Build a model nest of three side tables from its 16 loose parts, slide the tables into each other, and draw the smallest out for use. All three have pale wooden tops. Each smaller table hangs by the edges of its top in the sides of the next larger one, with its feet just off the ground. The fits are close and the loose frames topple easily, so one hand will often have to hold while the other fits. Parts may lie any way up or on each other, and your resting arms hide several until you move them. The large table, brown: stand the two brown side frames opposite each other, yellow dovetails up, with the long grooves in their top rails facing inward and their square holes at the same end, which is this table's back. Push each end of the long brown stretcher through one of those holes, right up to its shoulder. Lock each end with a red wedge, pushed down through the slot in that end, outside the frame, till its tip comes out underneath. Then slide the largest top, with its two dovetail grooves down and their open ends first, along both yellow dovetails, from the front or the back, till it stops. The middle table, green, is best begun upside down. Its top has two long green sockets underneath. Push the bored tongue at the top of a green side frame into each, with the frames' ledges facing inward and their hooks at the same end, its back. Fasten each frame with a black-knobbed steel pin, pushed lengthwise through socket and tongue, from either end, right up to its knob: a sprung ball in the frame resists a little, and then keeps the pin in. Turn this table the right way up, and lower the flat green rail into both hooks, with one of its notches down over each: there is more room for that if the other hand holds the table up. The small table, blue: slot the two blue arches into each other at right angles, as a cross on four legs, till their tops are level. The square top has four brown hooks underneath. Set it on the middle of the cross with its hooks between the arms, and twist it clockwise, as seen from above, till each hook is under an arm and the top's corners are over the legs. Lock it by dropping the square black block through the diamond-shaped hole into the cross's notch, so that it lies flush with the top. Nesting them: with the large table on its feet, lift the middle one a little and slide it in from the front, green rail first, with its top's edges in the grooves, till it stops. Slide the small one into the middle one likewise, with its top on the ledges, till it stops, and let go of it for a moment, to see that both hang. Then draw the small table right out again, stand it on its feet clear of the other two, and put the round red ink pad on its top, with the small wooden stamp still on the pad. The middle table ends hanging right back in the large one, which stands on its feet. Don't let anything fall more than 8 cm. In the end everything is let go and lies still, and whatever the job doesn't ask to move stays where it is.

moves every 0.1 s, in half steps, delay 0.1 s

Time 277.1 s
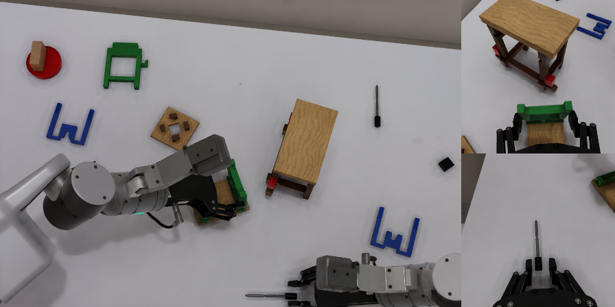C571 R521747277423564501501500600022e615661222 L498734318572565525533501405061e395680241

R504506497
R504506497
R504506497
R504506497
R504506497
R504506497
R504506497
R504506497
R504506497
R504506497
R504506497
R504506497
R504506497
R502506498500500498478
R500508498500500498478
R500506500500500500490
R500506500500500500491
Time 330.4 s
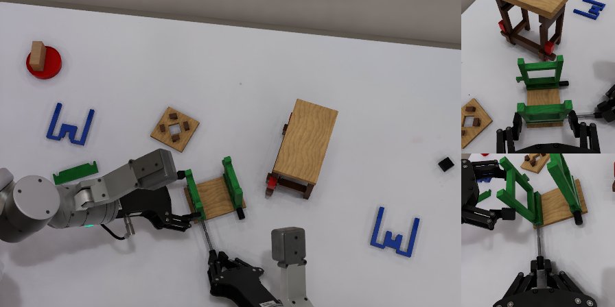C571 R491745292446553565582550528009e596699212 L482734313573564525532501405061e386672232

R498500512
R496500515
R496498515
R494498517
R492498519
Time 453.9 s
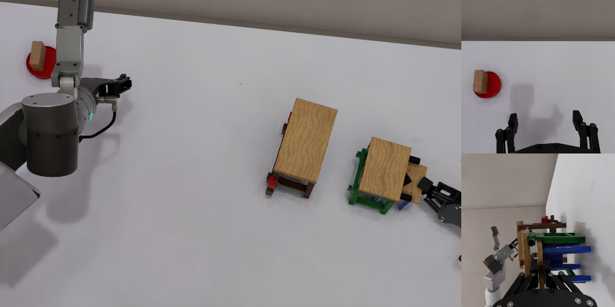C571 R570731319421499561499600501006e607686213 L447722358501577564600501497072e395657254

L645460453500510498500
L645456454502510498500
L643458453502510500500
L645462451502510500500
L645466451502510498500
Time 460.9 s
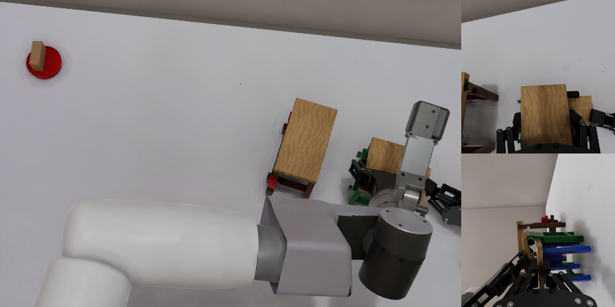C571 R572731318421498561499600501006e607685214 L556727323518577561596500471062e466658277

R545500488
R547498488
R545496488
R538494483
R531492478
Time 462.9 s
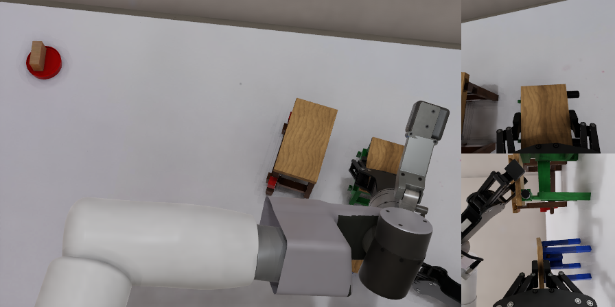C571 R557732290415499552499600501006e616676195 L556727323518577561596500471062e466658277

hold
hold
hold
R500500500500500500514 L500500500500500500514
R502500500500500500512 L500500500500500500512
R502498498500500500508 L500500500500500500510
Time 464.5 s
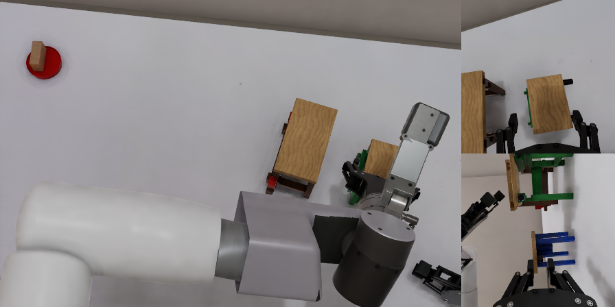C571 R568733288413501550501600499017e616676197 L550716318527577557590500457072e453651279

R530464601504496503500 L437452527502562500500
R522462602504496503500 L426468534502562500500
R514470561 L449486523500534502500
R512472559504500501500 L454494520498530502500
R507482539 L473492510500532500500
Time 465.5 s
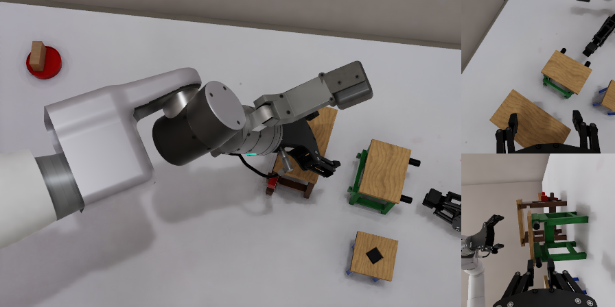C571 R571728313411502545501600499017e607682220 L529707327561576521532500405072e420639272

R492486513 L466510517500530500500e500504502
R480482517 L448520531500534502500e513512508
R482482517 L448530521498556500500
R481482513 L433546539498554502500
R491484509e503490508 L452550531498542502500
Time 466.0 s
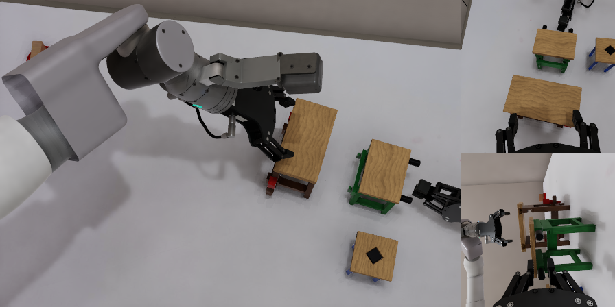C571 R568728316411502545502600499017e605683222 L517710332565576494490501401072e424640274

R495484507e503488508 L469548524500528502500
R499488504 L487532512500516502500
R501484504 L497522504
R501484506 L502510500
R501484506 L502506498
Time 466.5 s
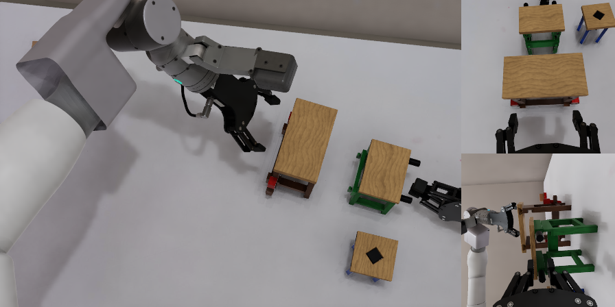C571 R567728317411501545501600499017e606682223 L511718336561577482471501404072e435648278

R501484506
R499484506 L501502496
R499484506 L501502496
R499484506
R501484506
R501484506
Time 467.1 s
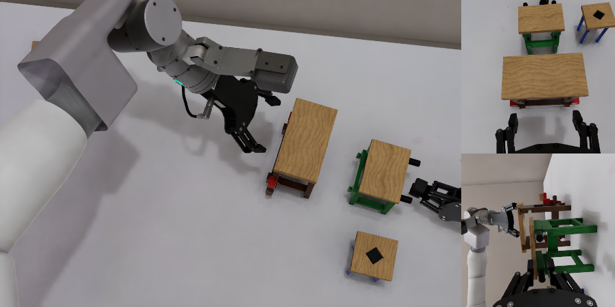C571 R567728317411501545501600499017e606682223 L511719336561577482471501404072e436648278

R501488504
R501490504
R501488504
R501490504
R501490504
R501490504
R501490504
R501490504
R501490504
R500494502
hold
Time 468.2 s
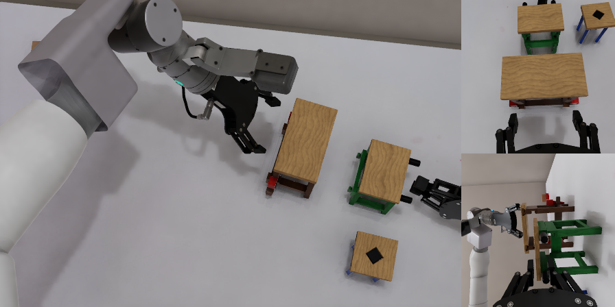C571 R567727317411500545500600500017e606681223 L511719336561577482471500404072e436648278

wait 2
R496496501
R492496501
R486500502
R484502504
R481500507
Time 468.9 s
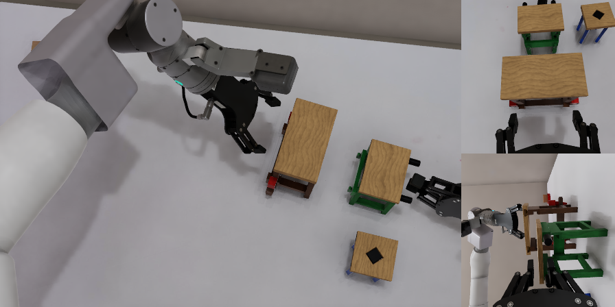C571 R565726318411500545500600500017e606682222 L511719336561577482471500404072e436648278

R477500509
R473502510
R475502509
R483502506
R490502503
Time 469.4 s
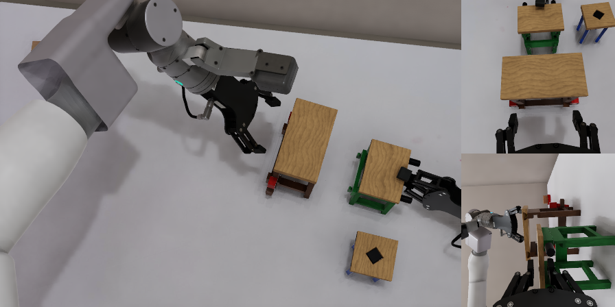C571 R560726320411500545500600500017e605682223 L511719336561577482471500404072e436648278

R494502501e501492506
Re503492506
R499504496
hold
hold
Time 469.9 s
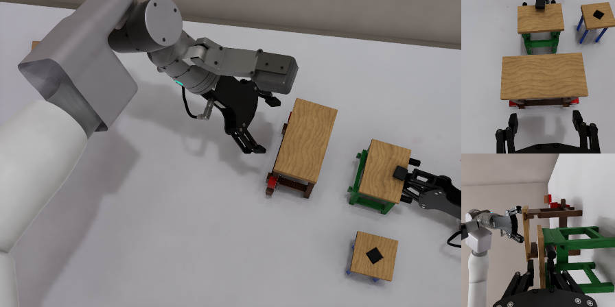C571 R559725321411499545499600500017e605682224 L511719336561577482471500404072e436648278

hold
hold
R500502500500500500482
R500502500500500500482
R500502500500500500493
R500500500500500500494
R500500500500500500494
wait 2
R492498503
R485496506
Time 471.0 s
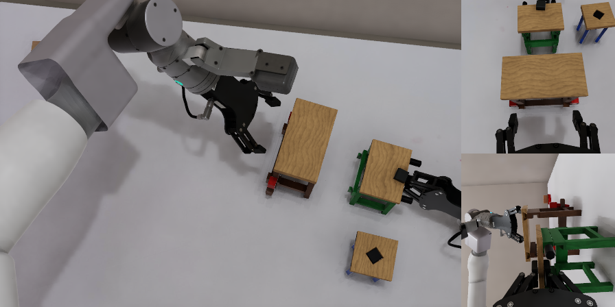C571 R559726321411500545500600500007e605682224 L511719336561577482471500404072e436648278

R471494510
R463494511
R457496512
R457496514500502502494
R469496508
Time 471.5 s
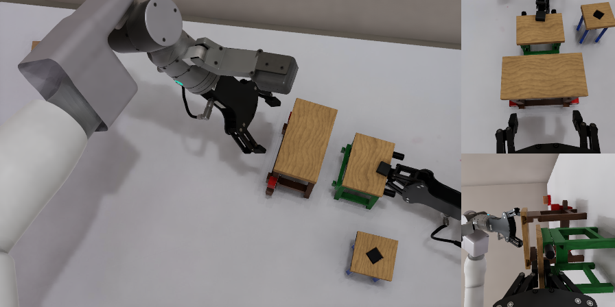C571 R552725323411500546500600500007e604682224 L511719336561577482471500404072e436648278

R480498503
R492498501
R496498501e501492506
Re503492506
hold
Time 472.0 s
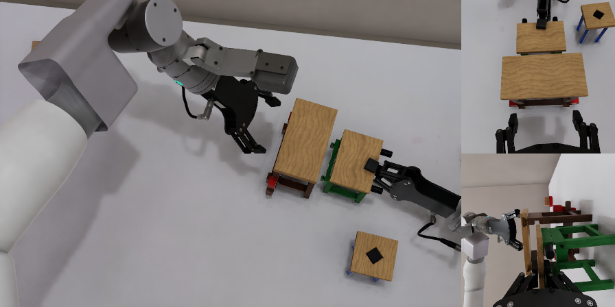C571 R548725324411500546500600500007e604683224 L511719336561577482471500404072e436648278

R500496502
R500496502
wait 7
R496500503 L502504500
R492500503 L506506499
R484500504 L510512497
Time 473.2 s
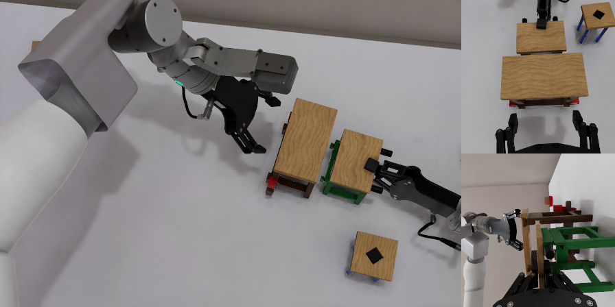C571 R548725324411500546500600500007e604682225 L511719336561577482471500404072e436648278

R476498505 L514516496
R474498505 L513516494500502500500
R478500505 L513516494
R482502504 L510512497
R486500504 L508510497
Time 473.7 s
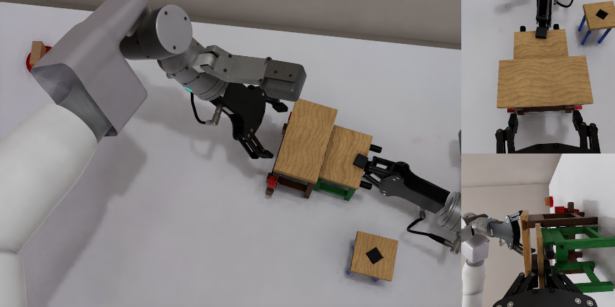C571 R544725326411500546500600500007e603683225 L514722335561577482471501404072e437650278

R488500502 L506506499
R490500501 L504506499
R494500501e501492506 L502504500e510494503
R496502499e501492506 Le508492501
hold
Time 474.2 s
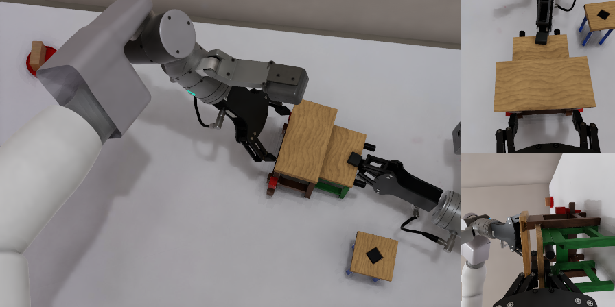C571 R542725326411500546499600500007e603683226 L515724334561577481471500404072e438650279

hold
L504496499
hold
hold
hold
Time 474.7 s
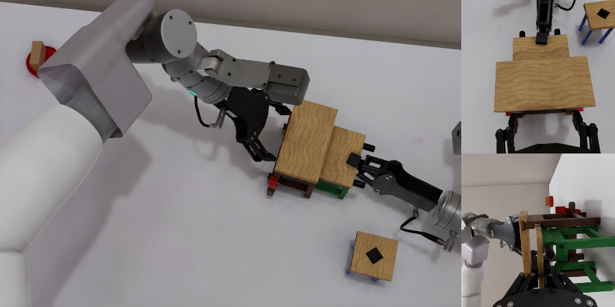C571 R542725326411500546500600500007e603682227 L515724334561577481470501405072e439649279

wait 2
R496500503
R492500503
R483500506
R475500507
R469500508
R469500510
R467500508
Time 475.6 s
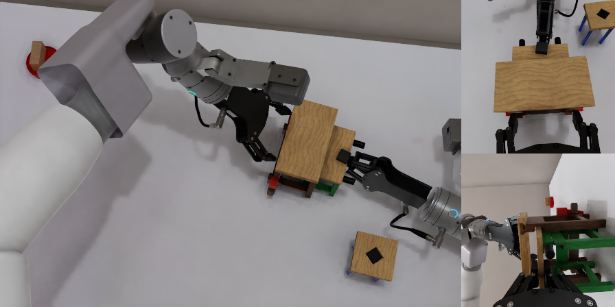C571 R537725328411500546500600500007e602683228 L515724334561577481470501405072e439649279

R467500508
R473500508
R477500507
R483500506
R486500504
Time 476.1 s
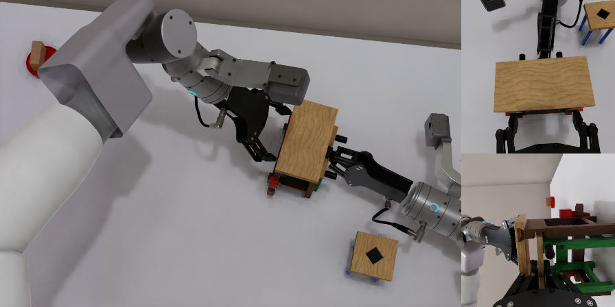C571 R531725330411500546499600500007e600684229 L515724334561577481470501405072e439649279

R492500503
R492500501
R494500501
R494500501
R494500501
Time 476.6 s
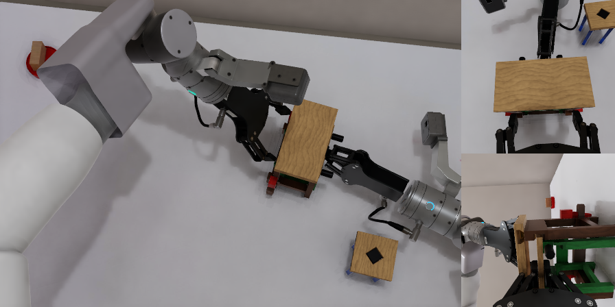C571 R530725330411500546500600500007e599684230 L515724334561577481470501405072e439649279

R496500501
R496500501
R494500501
R494500501
R496500501
R496500501
R494500501
R494500501
R496500501
R496500501
R494500501
R494500501
R496500501500500500514 L496496503
R496500501500500500507 L490490503
R498500498 L479480507
L469472512500496500500
R507502495 L446474521500482500500
R513502494 L428480524500472500500
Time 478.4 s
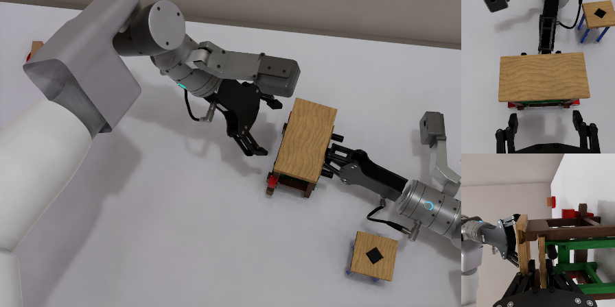C571 R530724330411499546499600500013e600684229 L511720336562577483473500404072e434647277

R526504486 L399496532500454500500
R534504479 L386510535500442500500
R545504476 L369520533498434500500
R549504471 L369522533498430500500
R553504471 L365524532500428500500
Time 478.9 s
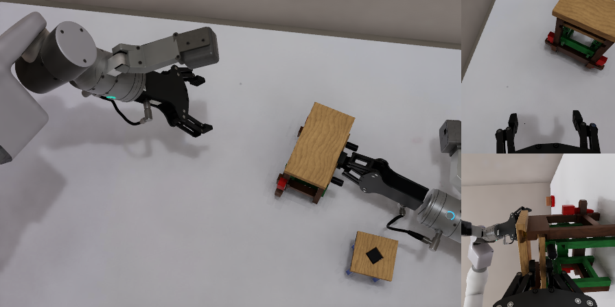C571 R538724326411499546500600501013e603682226 L483721347562577516523501403072e410643267

R555504471 L367524534500428500500e422522432
R547504474 L369524533498428498500e440530439
R542504478 L373524533499428496500
R528504484 L369528533500430500500
R521504489 L369528533498430500500
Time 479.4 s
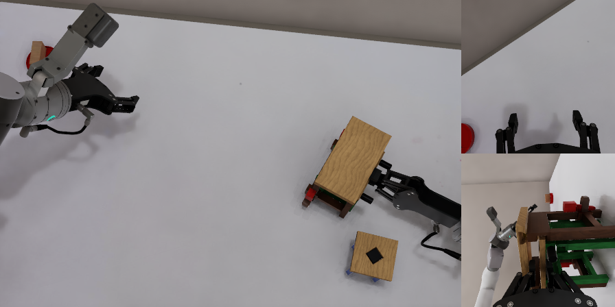C571 R550724320411499546500600501013e607680221 L448727358538577552580501440072e393647253

R509504493 L373528535498430500500
R504504497 L374528537500432500500
R500504498 L400532534500448500500e509532509
R502504498 L424534534500460500500e517534518
R502504498 L455532528500474500500
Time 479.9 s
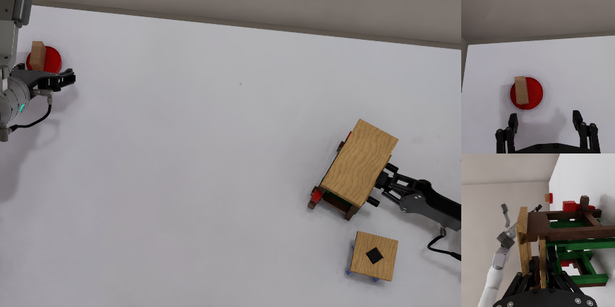C571 R552724319411499546500600500013e608679220 L418734367504577564600501493072e393653251

R500504498 L475528525500488500500
R500504498 L488522518
R502504498 L491516511
R502504498 L495508505
R502504498e501494506 L496504501
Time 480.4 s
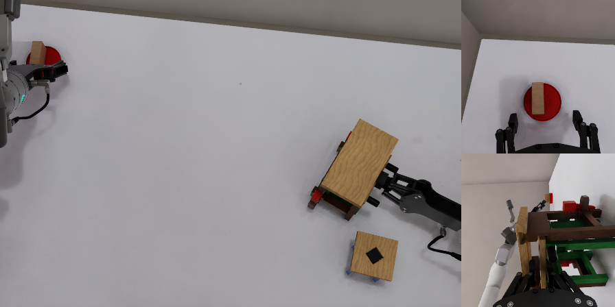C571 R552724319411499546500600500013e608679220 L414739372499577564600500502072e397657256

R500504498e501494506 L496502499
R500504500
hold
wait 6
L499506506
L499512510
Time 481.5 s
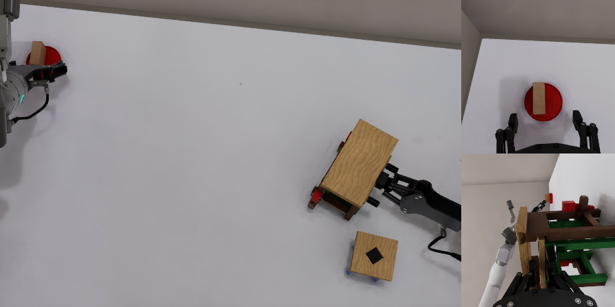C571 R552724319412499547499600500013e608679221 L413739372499577564600500502072e397657256

L500520516
L500526518
L498526518
L500524516
L500518514
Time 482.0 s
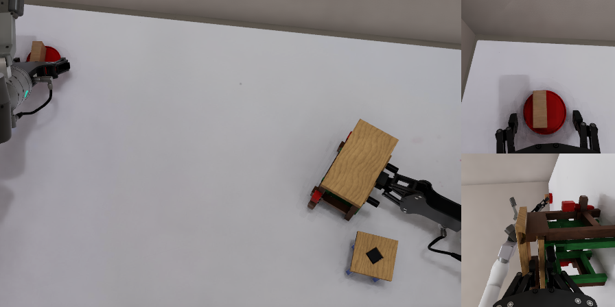C571 R552725319411500547500600500013e608679221 L413744377499577564600500502072e402660260

L500516512
L499510508
L501508504
L500504502
hold
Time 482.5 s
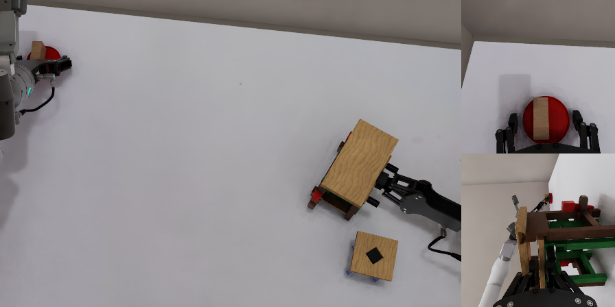C571 R552725319411500547500600500013e608679221 L413747379499577564600500502072e405662262

hold
hold
hold
L502500500500502500460
L502500500500502500460
L500500500500500500460
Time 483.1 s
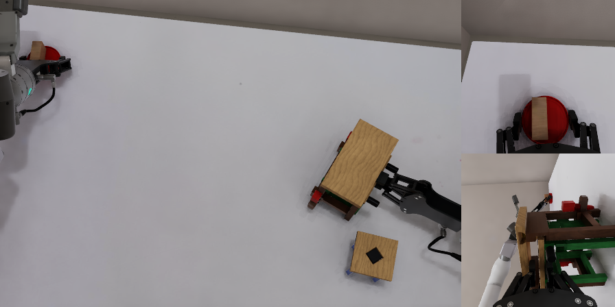C571 R552725319411500547500600500013e608679221 L413747379499577564600500501061e405662262

L500500500500500500460
L498498500500500500460
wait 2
L500494500
L500486500
L507474493500502500490
L516466484500504500490
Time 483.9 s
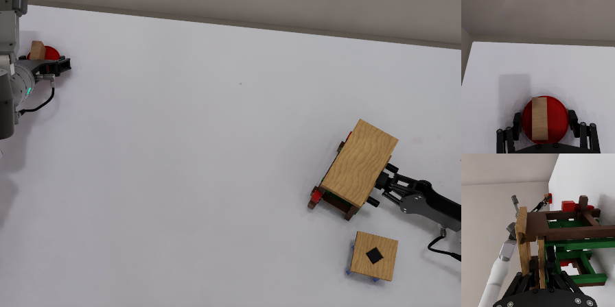C571 R552725319411500547500600500013e608679221 L413746378499577564600500501061e404661261

L536462467500510500490
L552458453502516500490
L570462434502520498490
L581468423500522498490
L588474420500526500490
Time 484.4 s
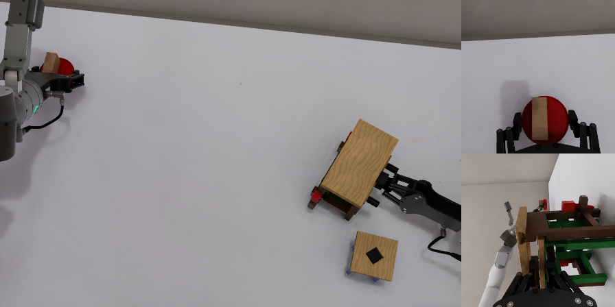C571 R552725319411500547500600500013e608679221 L424738366507577564599500489061e394655253

L590474421500526500490
L591476423500526498490
L593474427502528498490e480502468
L591476427500526500490e484506474
L595478427500526498490
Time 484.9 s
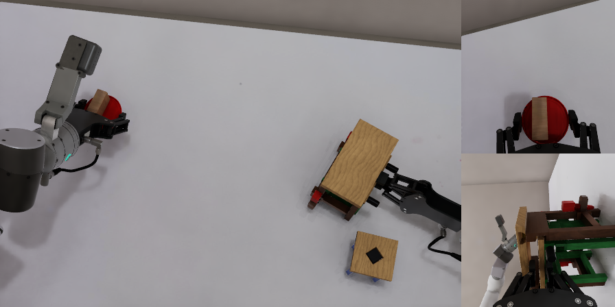C571 R552725319411500547500600500013e608679221 L447732346522577560594501466061e388653244

L597478429502528500490
L595480429500528500490
L598480433500528500490
L598478435502528500490
L602480434500528498490
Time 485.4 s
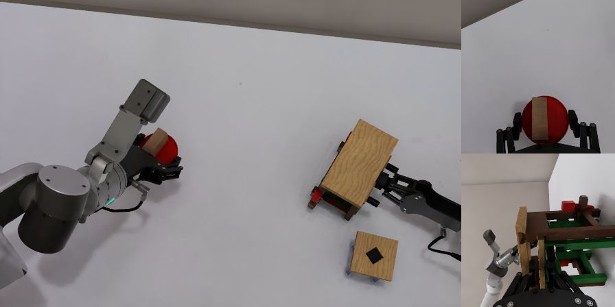C571 R552725319411500547500600500013e608679221 L472727328536577553583500444061e387653244

L602482436500528500490
L603482440502528500490
L605482440502530500490e527520535
L604484444500530500490e534522540
L607484443500528498490
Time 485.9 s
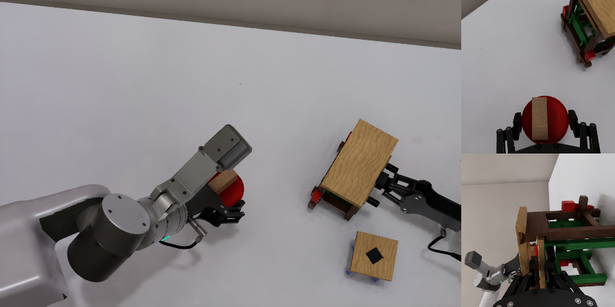C571 R552725319411500547500600500013e608679221 L497724312548577542566501425061e393655251

L608486445500530498490
L608486447500530500490
L607486458502528500490
L612486459502530498490
L610490461502530500490e579520548
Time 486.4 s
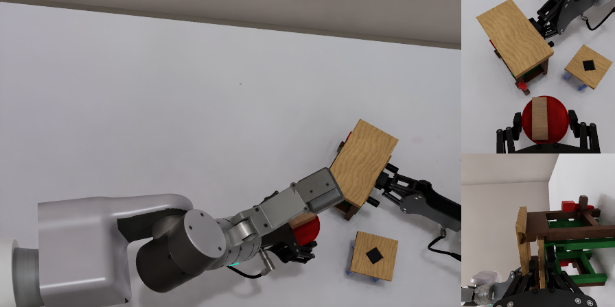C571 R552725319411500547500600500013e608679221 L525722298558577527543500410061e407658264

L608492465502528500490e584520543
L595502471500524498490
L578512482500520500490
L551518491500512500490
L534520496502508500490
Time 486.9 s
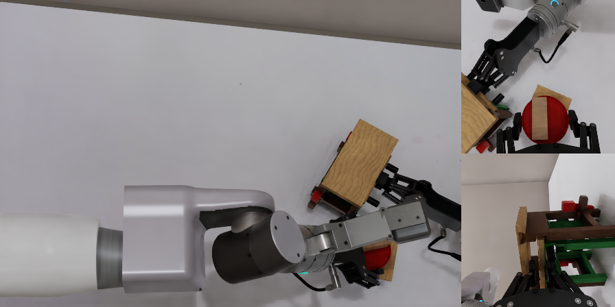C571 R552725319411500547500600500013e608679221 L549723290563577514522500402061e425661274

L514520500
L504516497
L500508500
hold
hold
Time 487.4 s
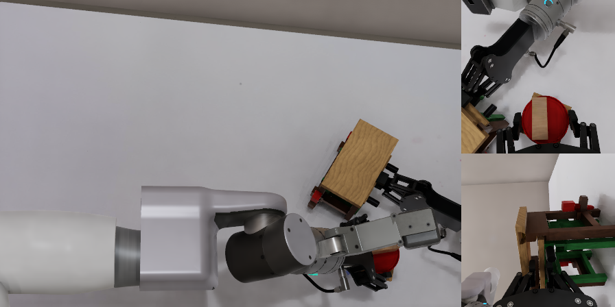C571 R552725319411500547500600500013e608679221 L552726290563577513520501402061e429662275

hold
R500502500500500500486 L502502500
R500506500500500500487 L500504500
R500504500500500500494 L500510498
R500502500500500500494 L500514500
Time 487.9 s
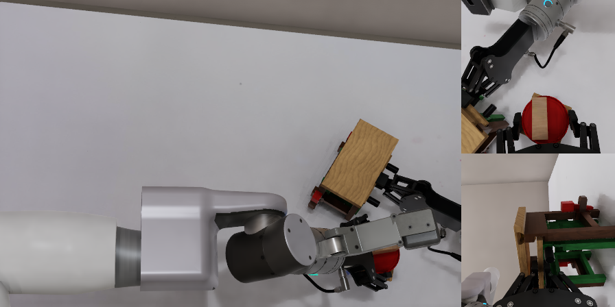C571 R552725319411500546500600500006e608679221 L552727290563577513520501402061e429663275

R500502500500500500494 L500512500
L500508500
L500506500
L500504500
L498504498
